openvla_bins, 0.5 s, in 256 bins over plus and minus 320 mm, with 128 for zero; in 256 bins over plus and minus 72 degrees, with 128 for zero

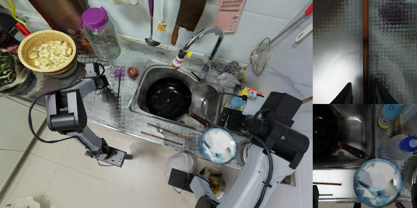R 294 57 537, 14 -7 99, 96 27 -12, 98. L -344 -129 901, -21 -13 97, 91 -39 14, 27. Camera 819, 0 -36 -93

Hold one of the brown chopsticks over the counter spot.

128 128 128 128 128 128 255 128 131 133 125 129 128 67
